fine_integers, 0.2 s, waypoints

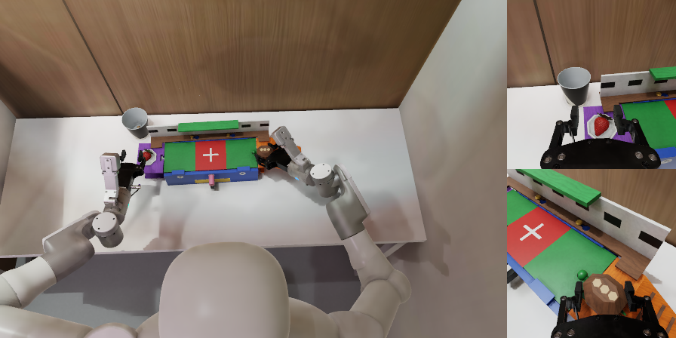R 593 -96 105, 63 59 -50, 68 -74 -1, 53. L 548 303 188, 96 -6 -26, -7 -100 0, 43. Camera 1 -25 1228, 43 -2 -90, -3 -100 1
59337,-9577,10549,-22758,-8769,-13086,5270,54814,30264,18801,24560,-785,18900,4334

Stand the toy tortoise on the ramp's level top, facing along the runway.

59434,-9760,10254,-22745,-8769,-13090,3780,54809,30278,18800,24558,-801,18905,4420
